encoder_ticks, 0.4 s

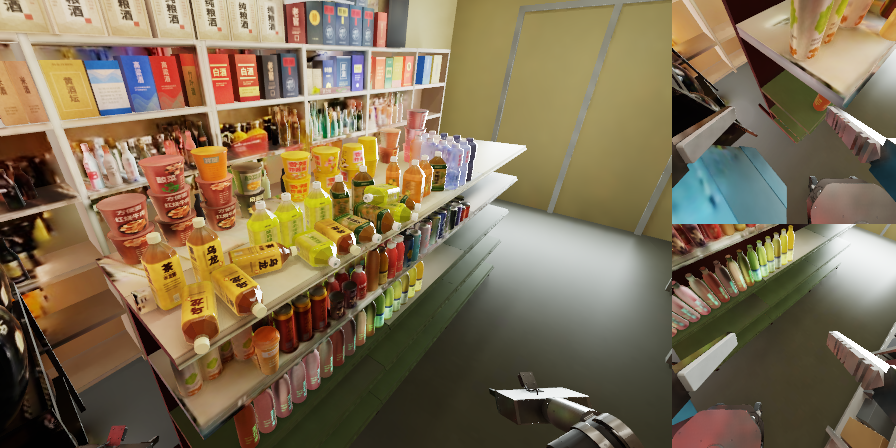R joints 110 -90 71 83 -11 -58 -157, 537 -427 -86, 73 -2 -68, -1 -100 2, 78. L joints -80 -90 106 -97 22 43 -25, 505 436 -160, 73 2 -68, 1 -100 -2, 78. Torso joints 254. Base. Camera 68 0 604, 89 -4 -46, -4 -100 0
3296,1029,2853,2995,1920,1390,262,78,1140,1023,3259,942,2301,2540,1764,78,254,0,0,2048

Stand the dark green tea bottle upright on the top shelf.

3297,1029,2853,2995,1920,1391,262,78,1140,1023,3259,942,2301,2540,1764,78,254,17,-9,2066
